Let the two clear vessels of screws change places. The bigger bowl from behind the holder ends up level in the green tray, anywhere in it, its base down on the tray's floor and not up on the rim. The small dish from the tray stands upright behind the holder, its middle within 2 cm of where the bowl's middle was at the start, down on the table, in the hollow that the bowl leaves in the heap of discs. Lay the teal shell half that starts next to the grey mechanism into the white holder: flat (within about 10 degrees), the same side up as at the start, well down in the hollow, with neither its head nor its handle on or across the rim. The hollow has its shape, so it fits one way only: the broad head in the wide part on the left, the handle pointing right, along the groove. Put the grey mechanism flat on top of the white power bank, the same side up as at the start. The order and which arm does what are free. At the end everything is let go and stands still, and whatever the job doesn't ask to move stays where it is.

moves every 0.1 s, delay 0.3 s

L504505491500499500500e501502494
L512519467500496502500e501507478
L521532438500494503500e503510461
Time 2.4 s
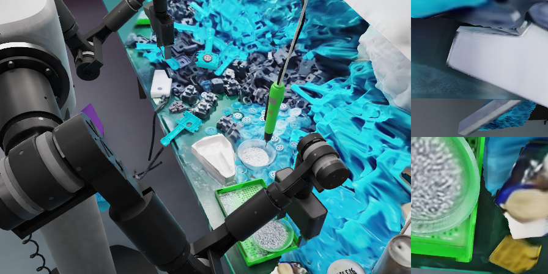C544 R551732407500600501545501411080e494712370 L462731599501600499539499408080e400712572

L525537415500493502500e503512448
L524533407499493501500e502510444
L519524417499494500500e501506450
L512514443499497500500e500503466
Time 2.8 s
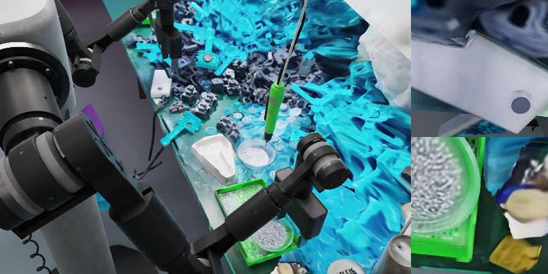C544 R551732407500600501545501411080e494712370 L469739583500600501546501411080e401714563

L503507474e499502485
L499503493
L498502498
L498502498
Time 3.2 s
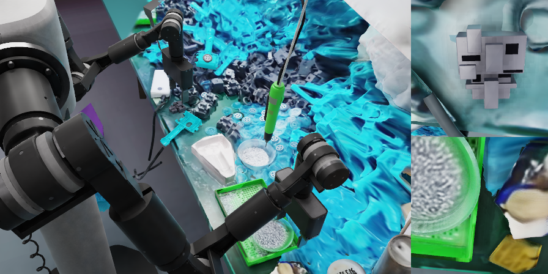C544 R551732407500600501545501411080e494712370 L477747556501600500552500415080e402717547

L498502498
L498502499
hold
hold
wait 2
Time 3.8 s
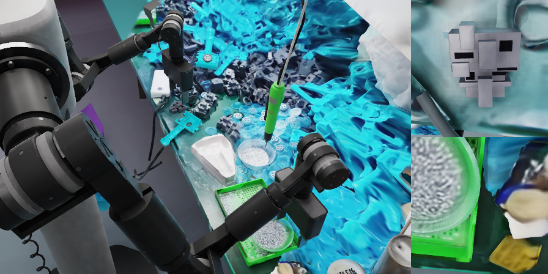C544 R551732407500600501545501411080e494712370 L476747555500600500552500415080e402717546

hold
L501506500500499499481
L502512500500499499481
L502515499500499500492e494502516
L502514500e495502521
L500510504
L500510502
